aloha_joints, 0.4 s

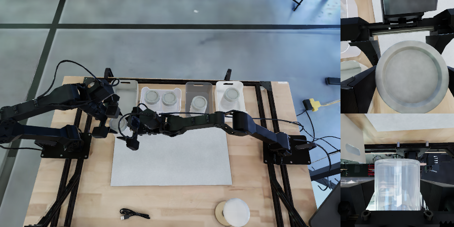R joints -2 143 113 10 0 0, 46 238 126, 6 94 -35, -100 6 0, 74. L joints 25 55 53 -62 17 30, 46 238 187, -9 -49 -87, -99 16 1, 72. Camera -301 17 1019, 43 1 -90, 3 -100 0
[0.445, 0.962, 0.932, -1.079, 0.295, 0.522, 0.90, -0.040, 2.501, 1.973, 0.175, -0.004, 0.002, 0.93]

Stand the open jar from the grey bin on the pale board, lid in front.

[0.213, 0.901, 0.910, -1.034, -0.010, -0.056, 0.74, 0.061, 2.562, 2.099, 0.068, 0.419, 0.172, 0.79]
